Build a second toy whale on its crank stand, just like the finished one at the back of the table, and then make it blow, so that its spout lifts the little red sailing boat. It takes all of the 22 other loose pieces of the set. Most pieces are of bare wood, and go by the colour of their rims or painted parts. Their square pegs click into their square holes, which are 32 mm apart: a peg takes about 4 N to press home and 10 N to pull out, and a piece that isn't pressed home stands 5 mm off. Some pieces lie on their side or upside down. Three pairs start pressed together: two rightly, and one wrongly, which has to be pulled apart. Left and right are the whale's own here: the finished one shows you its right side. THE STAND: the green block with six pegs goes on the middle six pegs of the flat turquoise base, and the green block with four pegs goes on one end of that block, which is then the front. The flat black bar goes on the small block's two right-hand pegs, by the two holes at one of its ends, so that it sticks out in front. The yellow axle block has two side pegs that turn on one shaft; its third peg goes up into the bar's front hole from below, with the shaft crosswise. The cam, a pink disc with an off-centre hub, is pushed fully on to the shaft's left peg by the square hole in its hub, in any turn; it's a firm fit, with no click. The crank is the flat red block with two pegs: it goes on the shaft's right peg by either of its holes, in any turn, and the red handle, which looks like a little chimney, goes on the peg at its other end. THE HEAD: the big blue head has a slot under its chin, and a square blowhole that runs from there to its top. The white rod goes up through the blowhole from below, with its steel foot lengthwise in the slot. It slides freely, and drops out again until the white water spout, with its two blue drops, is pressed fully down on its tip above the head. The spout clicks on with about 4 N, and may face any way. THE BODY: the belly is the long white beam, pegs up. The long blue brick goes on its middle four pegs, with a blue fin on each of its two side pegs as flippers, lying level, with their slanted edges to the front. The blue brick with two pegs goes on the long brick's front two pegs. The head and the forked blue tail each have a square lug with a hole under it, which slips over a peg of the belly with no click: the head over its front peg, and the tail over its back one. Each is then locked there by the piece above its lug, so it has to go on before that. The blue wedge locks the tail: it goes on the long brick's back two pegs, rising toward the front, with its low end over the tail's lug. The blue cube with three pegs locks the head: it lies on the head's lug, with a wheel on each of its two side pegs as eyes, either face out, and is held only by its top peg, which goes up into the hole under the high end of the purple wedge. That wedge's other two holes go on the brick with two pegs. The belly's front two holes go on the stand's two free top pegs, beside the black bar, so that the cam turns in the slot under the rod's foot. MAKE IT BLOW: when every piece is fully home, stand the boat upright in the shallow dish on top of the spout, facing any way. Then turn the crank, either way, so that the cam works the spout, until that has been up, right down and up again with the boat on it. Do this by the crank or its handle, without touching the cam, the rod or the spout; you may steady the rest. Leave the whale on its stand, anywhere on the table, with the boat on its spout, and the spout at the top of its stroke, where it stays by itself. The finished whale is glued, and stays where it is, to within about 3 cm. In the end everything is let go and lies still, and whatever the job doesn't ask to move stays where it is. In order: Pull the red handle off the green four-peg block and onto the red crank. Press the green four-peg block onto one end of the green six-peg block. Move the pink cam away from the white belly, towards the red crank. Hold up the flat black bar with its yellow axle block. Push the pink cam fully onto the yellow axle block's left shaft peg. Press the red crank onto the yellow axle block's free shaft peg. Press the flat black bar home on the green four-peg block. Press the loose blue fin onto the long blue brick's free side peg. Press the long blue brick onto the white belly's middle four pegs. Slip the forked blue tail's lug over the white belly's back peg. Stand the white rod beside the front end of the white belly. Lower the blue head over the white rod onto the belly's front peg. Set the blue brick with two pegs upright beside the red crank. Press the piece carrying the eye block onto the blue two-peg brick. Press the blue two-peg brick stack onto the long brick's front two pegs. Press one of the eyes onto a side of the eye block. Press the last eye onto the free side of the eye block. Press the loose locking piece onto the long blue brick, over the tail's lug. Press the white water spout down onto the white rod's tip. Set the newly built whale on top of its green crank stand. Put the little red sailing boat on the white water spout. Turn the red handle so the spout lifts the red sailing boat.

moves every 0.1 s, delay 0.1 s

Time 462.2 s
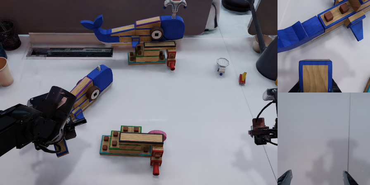C550 R585638336494582557600501510060 L443648339484587547594499534031

L499468503500515501490
L499467503500517502490
L499470503501514501490
L498471510501515501490
